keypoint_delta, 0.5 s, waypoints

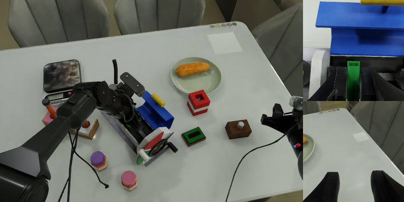R 366 562 368, 18 43 89, 98 1 -20, 34. L -55 641 408, 37 87 32, 63 1 -78, 12. Camera 743, 0 82 58, 100 0 0

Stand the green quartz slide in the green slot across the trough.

R500500500496500501504500499 L502505502498499503503500496
